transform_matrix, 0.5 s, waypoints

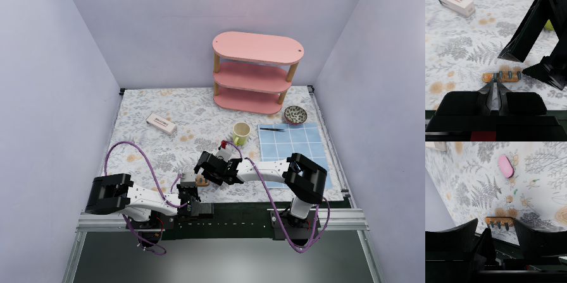R 192 82 55, 51 38 -77, -24 -80 -55, 88. L 145 135 50, 92 0 -39, 1 -100 2, 6. Camera -177 29 949, 51 1 -86, 0 -100 -1
right matrix: 0.825 -0.235 0.514 0.192 -0.463 -0.803 0.376 0.082 0.324 -0.548 -0.771 0.055; gripper: 0.088
left matrix: 0.391 0.010 0.920 0.145 0.021 -1.000 0.002 0.135 0.920 0.019 -0.391 0.050; gripper: 0.006

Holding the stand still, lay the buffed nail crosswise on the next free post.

right matrix: 0.846 -0.226 0.483 0.186 -0.447 -0.795 0.411 0.087 0.291 -0.564 -0.773 0.058
left matrix: 0.350 0.020 0.936 0.150 -0.011 -1.000 0.025 0.142 0.937 -0.019 -0.350 0.052; gripper: 0.002
